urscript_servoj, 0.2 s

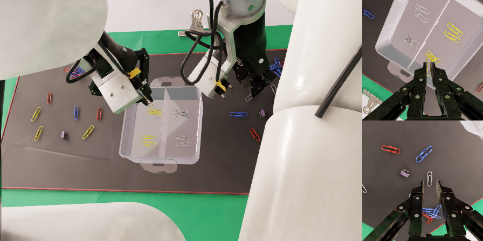R joints 119 -77 -101 48 -83 -78 -11, 460 -169 39, 1 1 -100, 71 70 1, 19. L joints -123 81 96 -60 78 75 13, 428 21 72, 0 -24 -97, -48 85 -21, 7. Camera 4 -205 865, 42 18 -89, 5 -98 -17
servoj([2.0841, -1.3391, -1.7544, 0.8377, -1.4479, -1.3543, -0.1946]) # right
rq_move(206) # right
servoj([-2.1484, 1.4139, 1.6783, -1.0507, 1.3643, 1.3157, 0.2229]) # left
rq_move(237) # left

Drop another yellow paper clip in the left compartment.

servoj([2.0777, -1.3400, -1.7564, 0.8371, -1.4510, -1.3474, -0.1971]) # right
rq_move(205) # right
servoj([-2.1406, 1.4128, 1.6794, -1.0463, 1.3693, 1.3116, 0.2244]) # left
rq_move(255) # left
